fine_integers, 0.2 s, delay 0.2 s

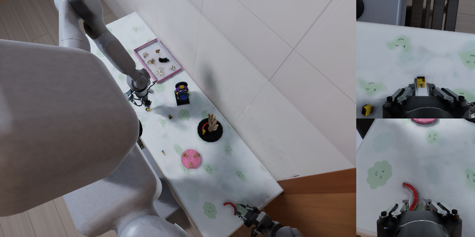R 324 -375 39, -12 49 -86, 97 24 1, 28. L 235 350 44, 0 0 -100, -12 99 0, 22. Camera 107 -174 1105, 21 31 -93, 83 -56 0
32387,-37532,3919,-16544,-21234,-4560,2753,23510,35023,4427,1839,-31359,-28,2193

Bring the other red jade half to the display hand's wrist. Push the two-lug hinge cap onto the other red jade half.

32072,-36690,2588,-16644,-21157,-4576,2104,23535,35061,2885,1843,-31271,-30,3576
